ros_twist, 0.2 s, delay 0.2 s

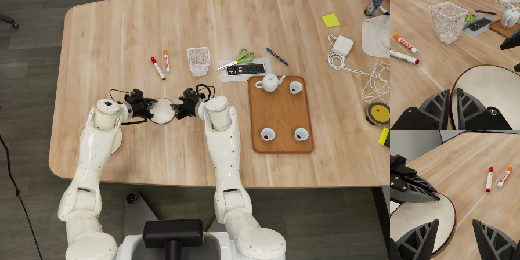R 571 10 154, 48 63 -61, 70 -70 -17, 41. L 596 108 123, 50 -60 -63, -69 -71 13, 9. Camera 32 -44 1266, 36 -1 -93, -4 -100 0

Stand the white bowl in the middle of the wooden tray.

right_twist: {linear: {x: 0.039, y: 0.063, z: -0.062}, angular: {x: 0.11, y: 0.02, z: 0.00}}
right_gripper: {position: 0.040}
left_twist: {linear: {x: 0.000, y: 0.000, z: 0.000}, angular: {x: 0.00, y: 0.00, z: 0.00}}
left_gripper: {position: 0.000}
